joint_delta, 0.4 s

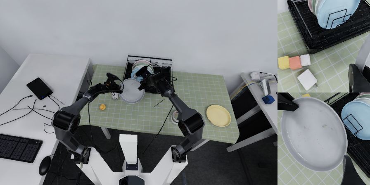R joints 32 93 -89 -4 54 -13, 381 -83 316, 52 27 -81, 66 -73 19, 33. L joints -19 94 -64 -42 22 42, 406 84 227, 56 -48 -68, -58 -81 9, 5. Camera -191 -24 1073, 54 -3 -84, -1 -100 2

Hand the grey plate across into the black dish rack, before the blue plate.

R500500500500500500499 L500500495504501501495
